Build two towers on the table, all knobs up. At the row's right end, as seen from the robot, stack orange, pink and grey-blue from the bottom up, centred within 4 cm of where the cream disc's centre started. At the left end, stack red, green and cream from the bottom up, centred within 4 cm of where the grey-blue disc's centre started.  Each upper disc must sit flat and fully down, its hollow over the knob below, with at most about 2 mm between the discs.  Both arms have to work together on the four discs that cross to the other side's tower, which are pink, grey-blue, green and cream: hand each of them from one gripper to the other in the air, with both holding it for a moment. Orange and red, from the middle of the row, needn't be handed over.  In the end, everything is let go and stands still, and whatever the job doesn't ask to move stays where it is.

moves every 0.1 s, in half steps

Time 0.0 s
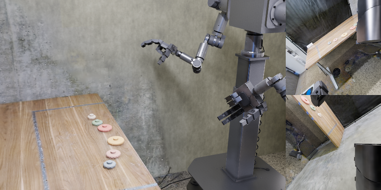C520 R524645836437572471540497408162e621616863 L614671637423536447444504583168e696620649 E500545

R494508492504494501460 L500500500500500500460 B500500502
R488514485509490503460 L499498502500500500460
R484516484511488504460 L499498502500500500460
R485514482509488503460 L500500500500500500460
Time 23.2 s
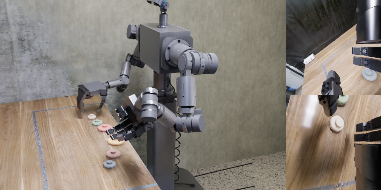C520 R421707751496600495598503480078e479649846 L474670589423536447444504583067e541657587 E500560

R494514506
R497510503
R499510504
R499510502
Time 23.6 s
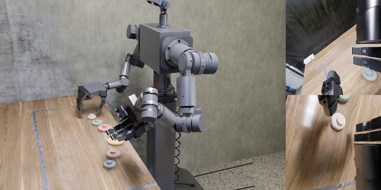C520 R420709752496600495598503480078e478649846 L474670589423536447444504583067e541657587 E500560

R497512501
R497510501
R499508502
R500508500
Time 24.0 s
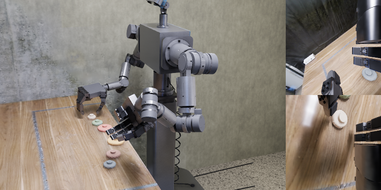C520 R420711753496600496598503479078e478649845 L474670589423536447444504583067e541657587 E500560

R500508500
R500508500
R500506500
R501506498
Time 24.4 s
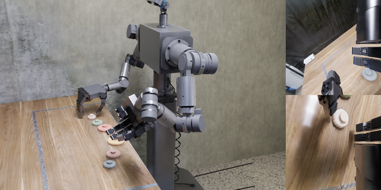C520 R420712753496600496598503479078e478649845 L474670589423536447444504583067e541657587 E500560

R501506498
R500506500
R500506500
R500506500
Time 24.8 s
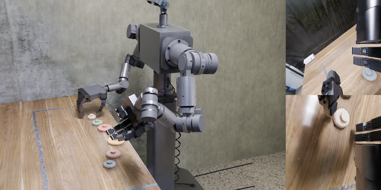C520 R420713753496600496598503479078e478650844 L474670589423536447444504583067e541657587 E500560

R500506500
R500506500
R500506500
R500506500
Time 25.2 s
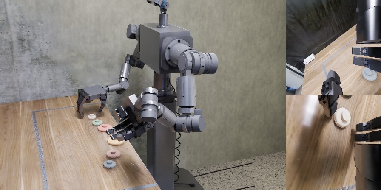C520 R420714753496600496598503479078e478650844 L474670589423536447444504583067e541657587 E500560

R500506500
R500504500
hold
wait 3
R502506494500500500491
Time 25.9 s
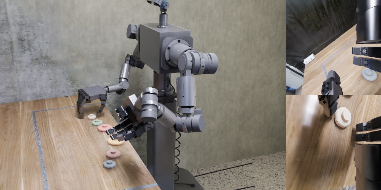C520 R420715753496600496598503479075e478650844 L474670589423536447444504583067e541657587 E500560

R504510487500500500491
R503510491501500498493
R501508496
R500504500500500500478
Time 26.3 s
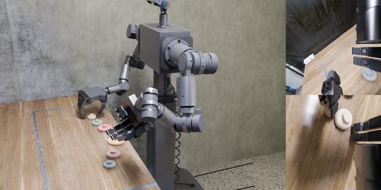C520 R420716751497600496598502479067e478651842 L474670589423536447444504583067e541657587 E500560

R500502500500500500479
R500502500500500500493
hold
hold
